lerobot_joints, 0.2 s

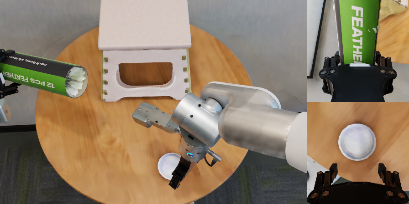R joints 94 13 -123 -73 109 56 -6, 440 -63 51, 2 3 -100, 79 -62 0, 70. L joints -49 54 60 -57 7 -32 -12, 634 334 173, 78 -52 -36, -47 -10 -87, 67. Camera 157 4 859, 50 1 -87, 1 -100 -1
{"right_j1.pos": 93.6, "right_j2.pos": 12.5, "right_j3.pos": -122.7, "right_j4.pos": -72.9, "right_j5.pos": 108.8, "right_j6.pos": 55.8, "right_j7.pos": -5.5, "right_grip.pos": 99, "left_j1.pos": -48.8, "left_j2.pos": 54.1, "left_j3.pos": 59.8, "left_j4.pos": -56.6, "left_j5.pos": 7.0, "left_j6.pos": -32.2, "left_j7.pos": -12.2, "left_grip.pos": 95}

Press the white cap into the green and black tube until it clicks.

{"right_j1.pos": 93.8, "right_j2.pos": 9.6, "right_j3.pos": -126.8, "right_j4.pos": -70.6, "right_j5.pos": 110.4, "right_j6.pos": 53.8, "right_j7.pos": -3.9, "right_grip.pos": 100, "left_j1.pos": -48.8, "left_j2.pos": 54.1, "left_j3.pos": 59.8, "left_j4.pos": -56.6, "left_j5.pos": 7.0, "left_j6.pos": -32.2, "left_j7.pos": -12.2, "left_grip.pos": 36}
